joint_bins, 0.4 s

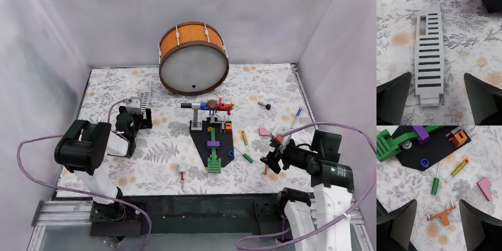R joints -15 32 36 -56 -48 -54, 171 -241 164, 59 61 -54, 77 -61 15, 60. L joints -8 103 25 61 -3 1, 412 255 52, 95 -9 -28, -11 -99 -4, 77. Camera -126 23 853, 51 2 -86, 0 -100 -2

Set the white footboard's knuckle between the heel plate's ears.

127 129 129 128 128 128 174 132 145 134 136 130 126 224
